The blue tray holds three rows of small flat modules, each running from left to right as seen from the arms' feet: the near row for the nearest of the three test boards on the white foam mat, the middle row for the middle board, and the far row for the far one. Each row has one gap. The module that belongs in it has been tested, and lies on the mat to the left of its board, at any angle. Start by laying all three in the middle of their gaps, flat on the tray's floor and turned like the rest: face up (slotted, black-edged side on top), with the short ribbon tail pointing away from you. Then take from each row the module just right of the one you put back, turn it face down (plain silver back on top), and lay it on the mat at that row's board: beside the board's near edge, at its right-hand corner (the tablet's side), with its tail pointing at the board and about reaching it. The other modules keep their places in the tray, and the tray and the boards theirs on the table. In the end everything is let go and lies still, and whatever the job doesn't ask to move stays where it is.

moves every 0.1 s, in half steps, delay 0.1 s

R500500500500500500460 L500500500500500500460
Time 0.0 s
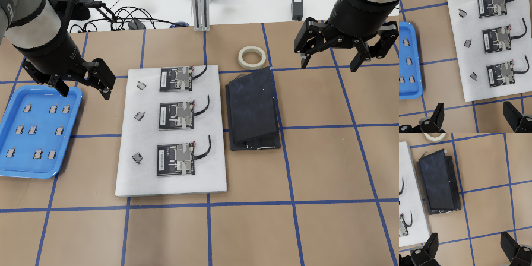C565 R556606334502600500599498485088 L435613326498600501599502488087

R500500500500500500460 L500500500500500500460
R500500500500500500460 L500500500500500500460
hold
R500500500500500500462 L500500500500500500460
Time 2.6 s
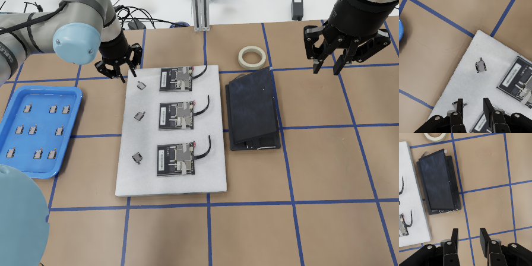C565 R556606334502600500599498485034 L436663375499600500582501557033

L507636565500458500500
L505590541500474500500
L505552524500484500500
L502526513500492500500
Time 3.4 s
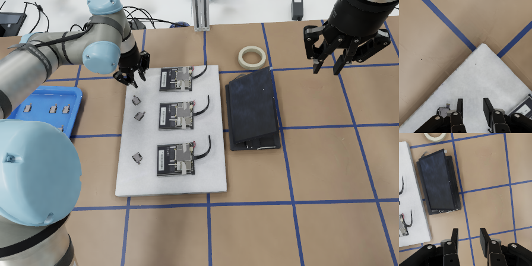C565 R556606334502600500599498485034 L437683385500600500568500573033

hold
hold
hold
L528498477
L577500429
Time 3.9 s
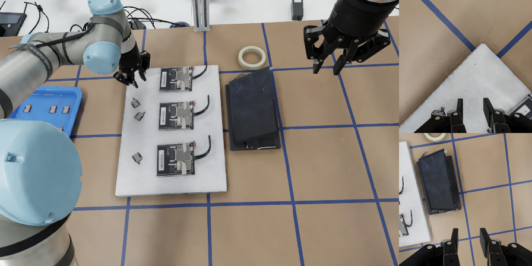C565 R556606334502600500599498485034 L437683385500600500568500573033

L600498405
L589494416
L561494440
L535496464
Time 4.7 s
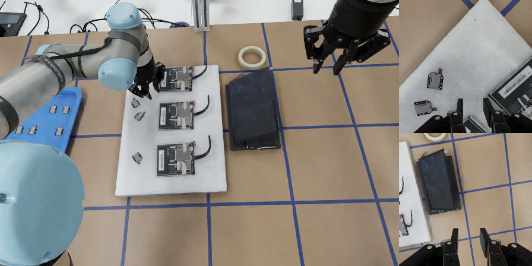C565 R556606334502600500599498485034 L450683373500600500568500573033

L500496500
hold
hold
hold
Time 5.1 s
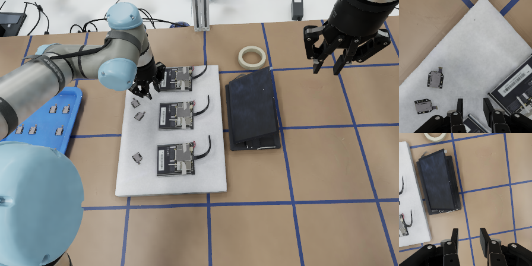C565 R556606334502600500599498485034 L450683373500600500568500573033

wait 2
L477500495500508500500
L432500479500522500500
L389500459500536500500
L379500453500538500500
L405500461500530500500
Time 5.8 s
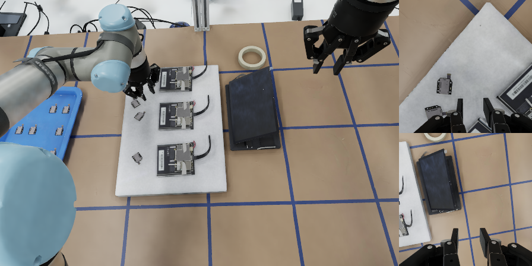C565 R556606334502600500599498485034 L442683370500600500575500566033

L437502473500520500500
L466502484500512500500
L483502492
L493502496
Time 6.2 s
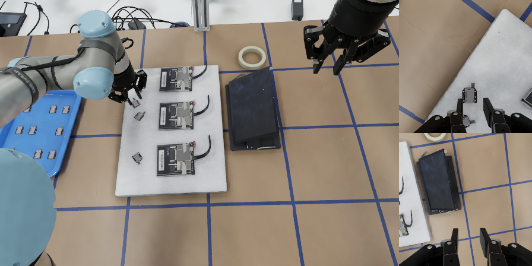C565 R556606334502600500599498485034 L435683367500600500580500560033

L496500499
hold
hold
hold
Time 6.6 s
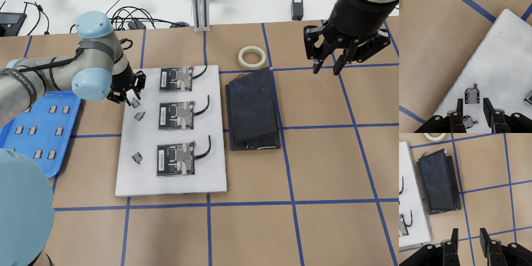C565 R556606334502600500599498485034 L434683367500600500581500559033

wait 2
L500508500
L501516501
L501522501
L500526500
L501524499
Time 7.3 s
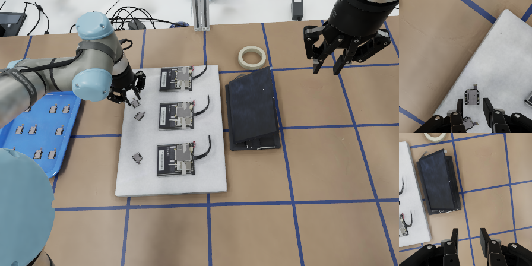C565 R556606334502600500599498485034 L434684367500600500581500559033

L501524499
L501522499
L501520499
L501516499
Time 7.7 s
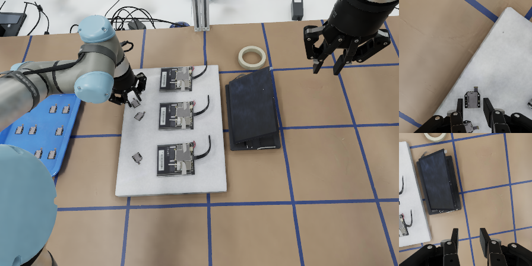C565 R556606334502600500599498485034 L434686367500600500581500559033

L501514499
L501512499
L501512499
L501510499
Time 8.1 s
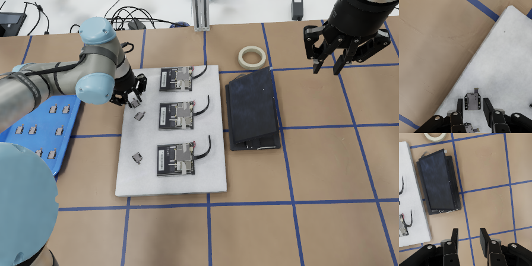C565 R556606334502600500599498485034 L434687367500600500581500559033

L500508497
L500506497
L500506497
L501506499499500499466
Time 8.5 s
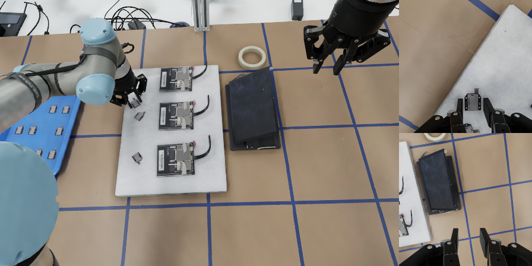C565 R556606334502600500599498485034 L434688367500600500581500559033

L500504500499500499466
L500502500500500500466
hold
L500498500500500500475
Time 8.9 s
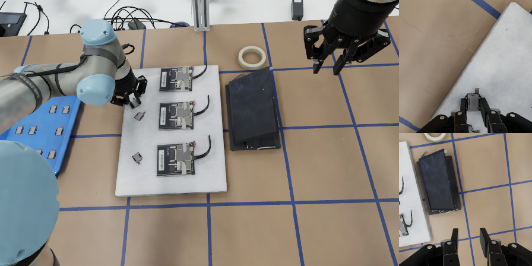C565 R556606334502600500599498485034 L434688367500600500581500559024

L500498500500500500476
L500486500500500500476
L500474500
L500466500
L500468503
L500476503
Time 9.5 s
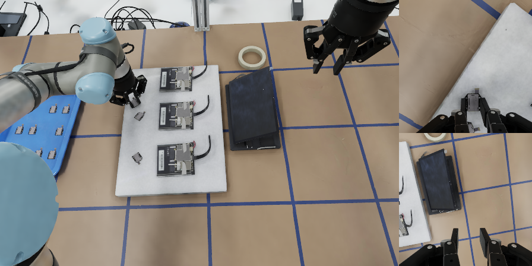C565 R556606334502600500599498485034 L434686367500600499581500559023

L500484503
L500490503
L500492503
L500494500
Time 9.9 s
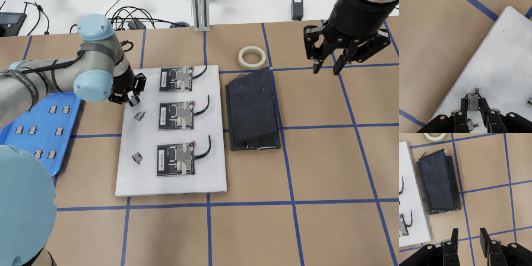C565 R556606334502600500599498485034 L434685367500600499581500559024

L500496500
hold
hold
hold
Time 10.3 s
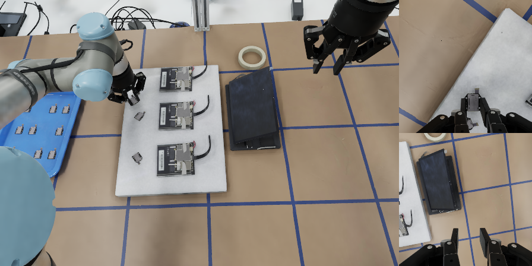C565 R556606334502600500599498485034 L434684367500600500581500559024

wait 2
L494502500
L477502506500504500490
L449502512500510500490
L417502520500518500490
L382502525500526500490
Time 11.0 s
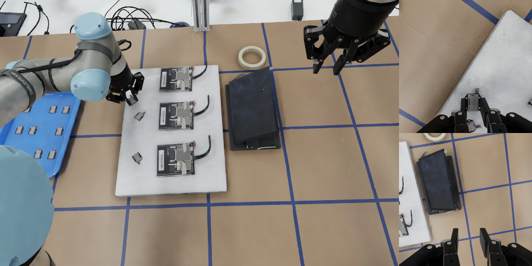C565 R556606334502600500599498485034 L431684367500600500582500558024

L349502529500534500490
L321502527500540500490
L297502523500544500490
L280502518500548500490
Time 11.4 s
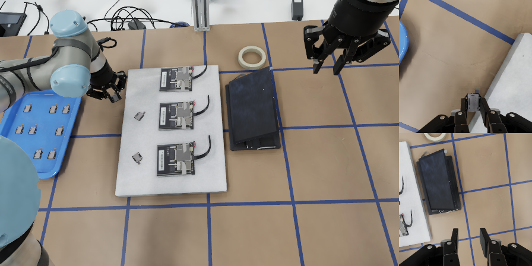C565 R556606334502600500599498485034 L415684371500600500588500547024

L268502510500550500490
L261504500500550500490
L262504490500550500490
L271504481497548500490
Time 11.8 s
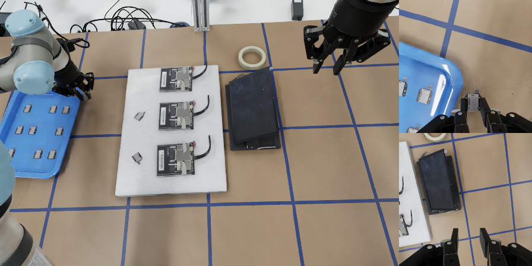C565 R556606334502600500599498485034 L384684372500600501597500525024

L283504474497546500490
L303502471497542500490
L328502468500538500490
L359502470500530500490
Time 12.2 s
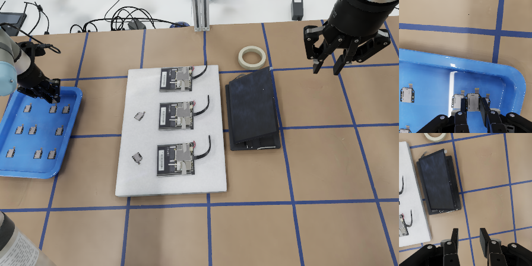C565 R556606334502600500599498485034 L361684370500600500600500509024

L398502476500522500490
L435502484500514500490
L462502491500508500490
L479504496
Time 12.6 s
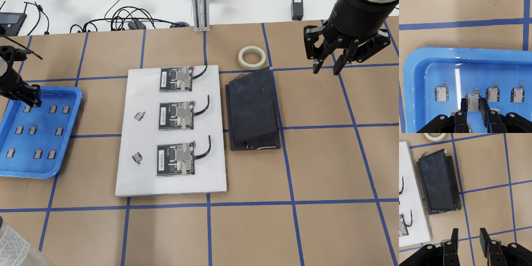C565 R556606334502600500599498485034 L347684366500600500600500498024

L490504499
L494504500
hold
hold
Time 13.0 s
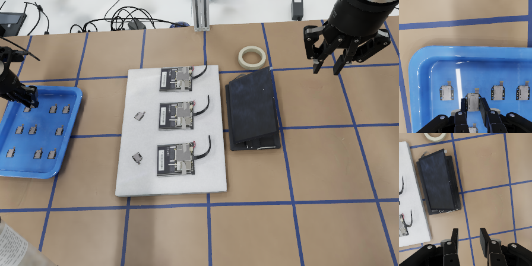C565 R556606334502600500599498485034 L345684366500600500600500497024

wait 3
L503510500
L503522500
L506534500
L507540498
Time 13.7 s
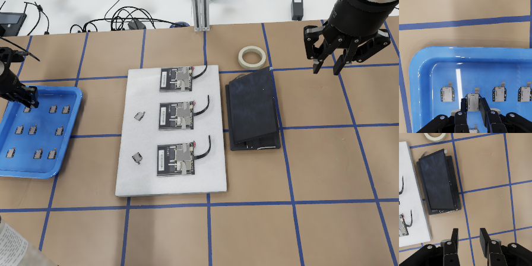C565 R556606334502600500599498485034 L345686366500600500600501497024

L507538498
L507534498
L504528499
L504522499
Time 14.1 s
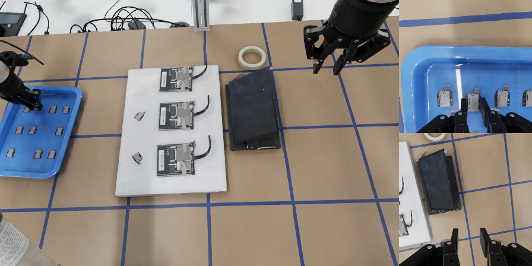C565 R556606334502600500599498485034 L345690366500600500600501497024

L504518499
L504512499
L504510499
L503506500499500499514
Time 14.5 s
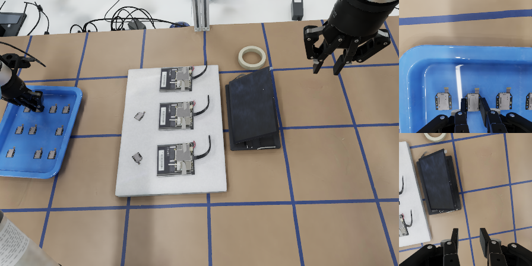C565 R556606334502600500599498485034 L346692366500600500600501497024

L503504500499500499510
L501502499500500500510
L501500499500500500510
L501488499500500500510
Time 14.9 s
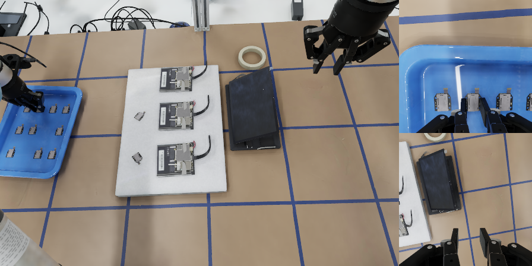C565 R556606334502600500599498485034 L346692366500600500600500497030

L501476499
L501464499
L501454499
L500448500
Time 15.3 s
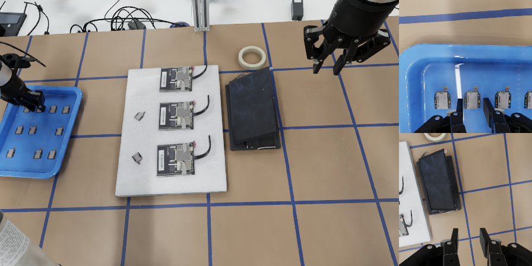C565 R556606334502600500599498485034 L346691366500600500600500497034

L501450501
L500462503
L500472503
L499482501
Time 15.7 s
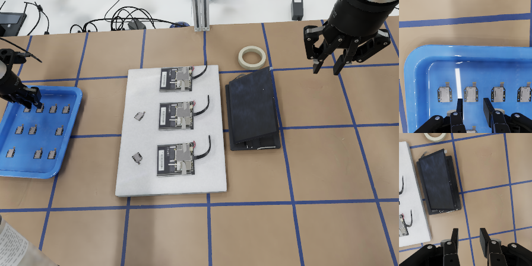C565 R556606334502600500599498485034 L346686366500600500600500497034

L499488501
L500492500
L500494500
hold
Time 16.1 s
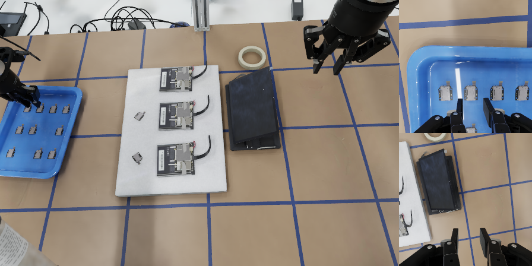C565 R556606334502600500599498485034 L346684366500600500600500497034

hold
hold
L527502504500504500500
L598502511500516500500
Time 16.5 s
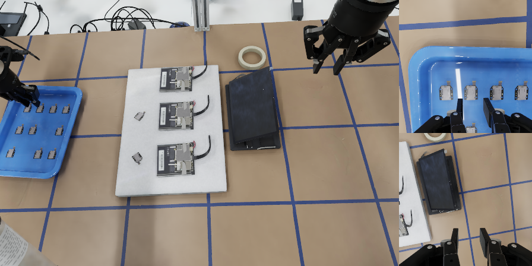C565 R556606334502600500599498485034 L346684366500600500600500497034

L700502518500532500500
L806502512500550500500
L769502507500544500500
L701502499500534500500
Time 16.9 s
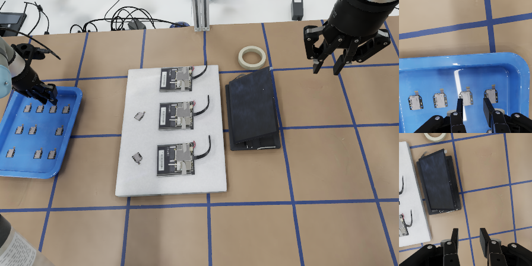C565 R556606334502600500599498485034 L371684368500600500599500483034

L743502479500542500500
L796502453500552500500
L757502453500544500500
L785502430500550500500
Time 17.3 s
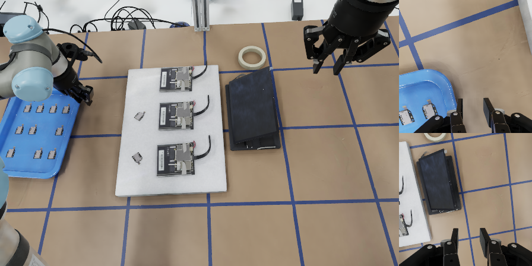C565 R556606334502600500599498485034 L397684366500600500595500468034

L706502443500538500500
L705502431500538500500
L666502438500532500500
L621502453500524500500
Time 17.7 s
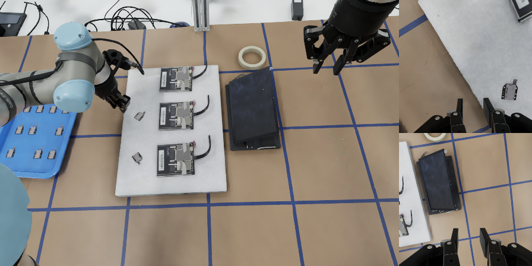C565 R556606334502600500599498485034 L425684359500600500588500452034

L576502468500514500500
L541502481500508500500
L520502491
L510502496
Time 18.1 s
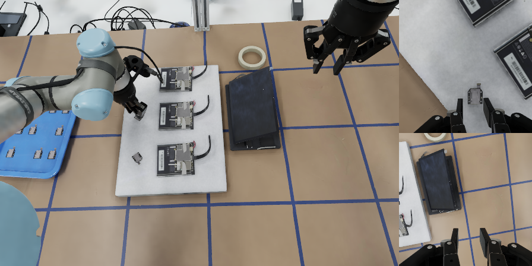C565 R556606334502600500599498485034 L437684354500600500584500445034

L504502499
hold
hold
hold
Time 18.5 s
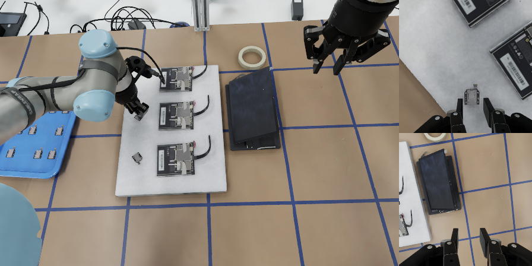C565 R556606334502600500599498485034 L438684354500600500583500445034

hold
L499508501
L500514500
L500520500500502500500
L500518500
L500518500
L500518500
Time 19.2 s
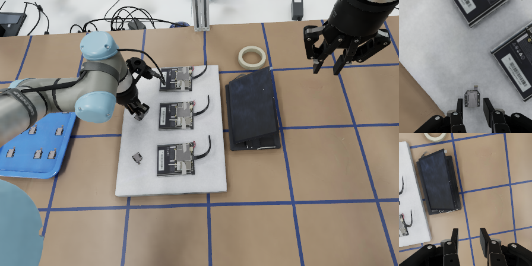C565 R556606334502600500599498485034 L438686354500600501583500444034

L500516500
L500514500
L500512500
L499510499
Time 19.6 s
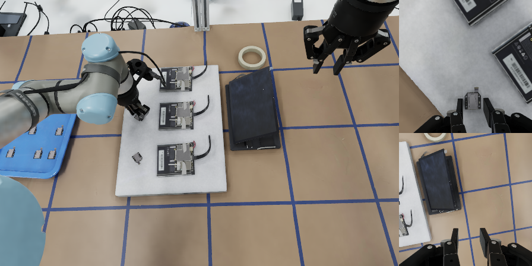C565 R556606334502600500599498485034 L438687354500600501583500444034

L499508499
L499506499
L499504499
hold
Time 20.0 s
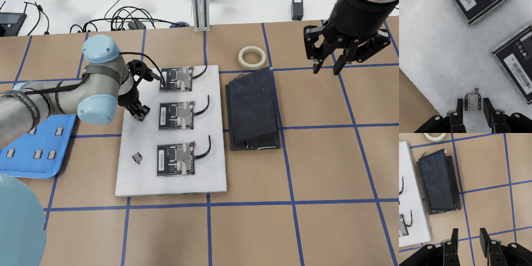C565 R556606334502600500599498485034 L438688354500600501583500444034

hold
L500502500499500501466
L500502500499500501466
L500500500499500501466
hold
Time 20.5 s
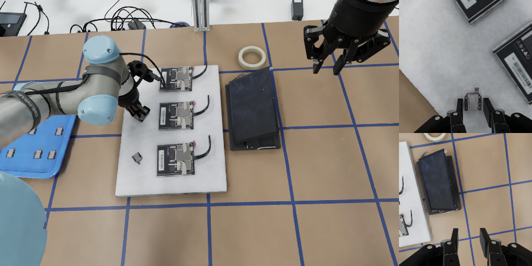C565 R556606334502600500599498485034 L438688354500600500583500444029

L503500500500500500475
L503500500500500500476
L501488501500500500476
L501476501
L500468500
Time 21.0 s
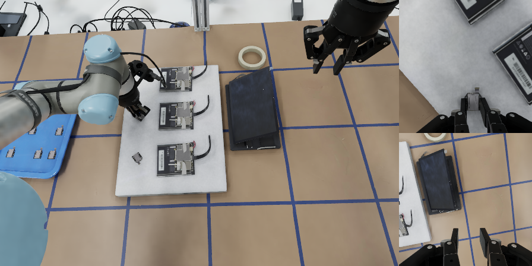C565 R556606334502600500599498485034 L438688354499600499583500444024

L499470501
L499476501
L499484501
L499490501
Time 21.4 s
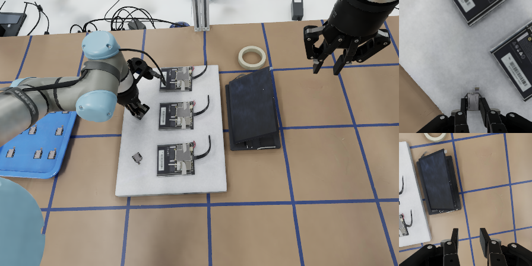C565 R556606334502600500599498485034 L438685354499600499583500444024

L499492501
L499496501
hold
hold
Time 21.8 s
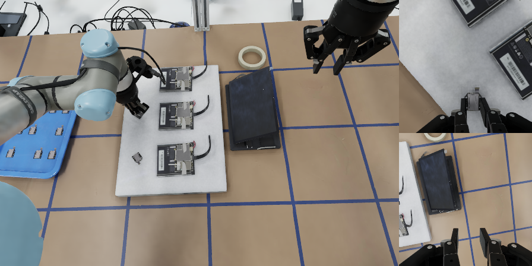C565 R556606334502600500599498485034 L438684354499600500583500444024

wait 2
L477502503500496500490
L415502510500484500490
L328504511500466500490
L234504505500448500490
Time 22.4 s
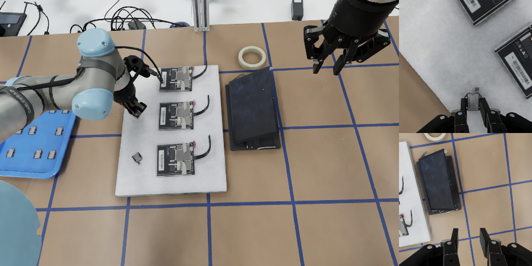C565 R556606334502600500599498485034 L434684355499600500584500446024

L268502501500454500490
L217500482500444500490
L289500480500458500490
L246500460500448500490
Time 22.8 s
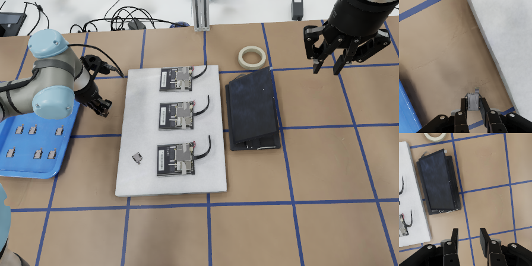C565 R556606334502600500599498485034 L404684356499600500593501464024

L226500438500444500490
L278500444500454500490
L285500434501454499490
L334500442501464499490
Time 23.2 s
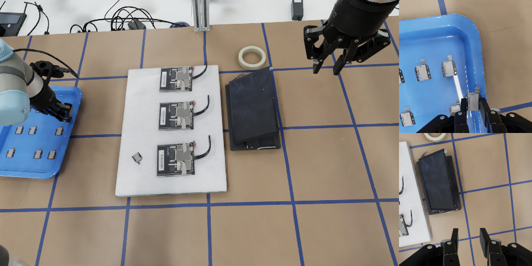C565 R556606334502600500599498485034 L374684350499600500599501484024

L383502457500474500490
L427502472500484500490
L463502484500492500490
L481500490
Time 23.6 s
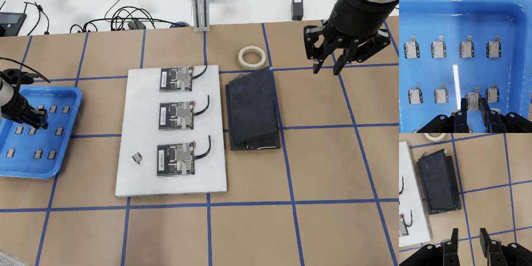C565 R556606334502600500599498485034 L358684345500600500600500496024

L493500493
L497500497
hold
hold
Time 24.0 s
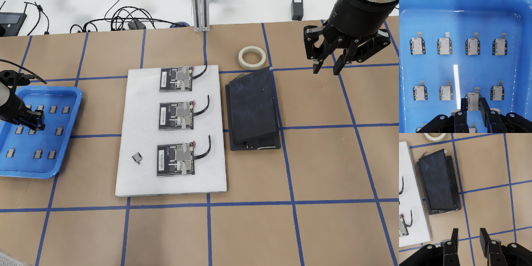C565 R556606334502600500599498485034 L357684344499600500600501497024

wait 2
L503512500
L503524500
L503536500
L501544499
L501542499
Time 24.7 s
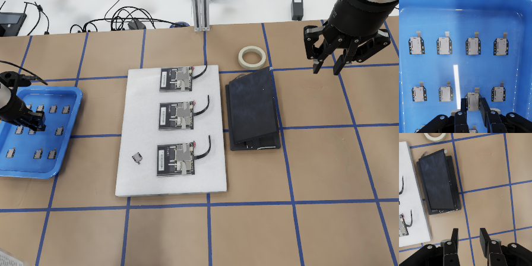C565 R556606334502600500599498485034 L356686344499600500600501497024

L500536500
L500530500
L501524501
L501520501
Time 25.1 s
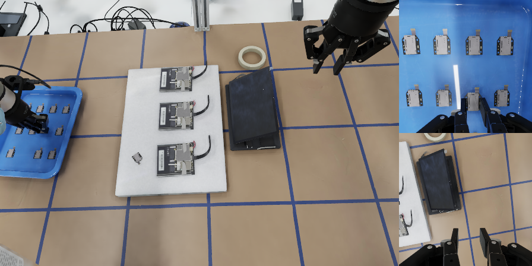C565 R556606334502600500599498485034 L356690344499600500600501497024

L503514500
L501512499
L503508500499500499514
L501506501499500499510
